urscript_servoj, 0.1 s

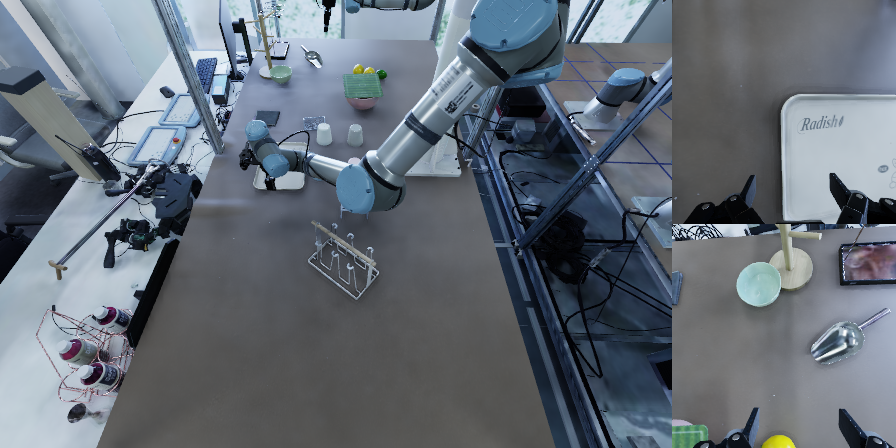R joints 88 -93 100 -82 138 13, 507 -746 243, 14 8 -99, -2 -100 -8, 88. L joints -52 -136 -57 -122 -131 -56, 671 234 61, 0 -20 -98, 0 -98 20, 88. Camera 376 1125 1004, 3 -58 -81, -100 -4 -1
servoj([1.5290, -1.6224, 1.7425, -1.4316, 2.4010, 0.2349]) # right
rq_move(0) # right
servoj([-0.9150, -2.3685, -0.9936, -2.1363, -2.2946, -0.9773]) # left
rq_move(0) # left

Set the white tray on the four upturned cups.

servoj([1.3578, -1.4348, 1.7270, -1.5366, 2.4078, 0.3531]) # right
